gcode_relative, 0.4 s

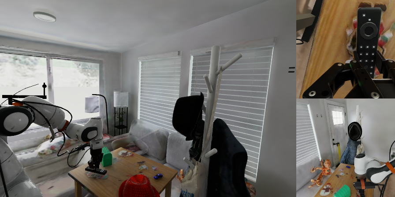R 388 125 46, -2 0 -100, 89 47 -1, 32. Camera -38 -744 647, 72 69 -12, 69 -72 3

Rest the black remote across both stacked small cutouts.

G91 G1 X-2.4 Y-0.1 Z-11.1 A0.0 B0.0 C0.0 S0.4
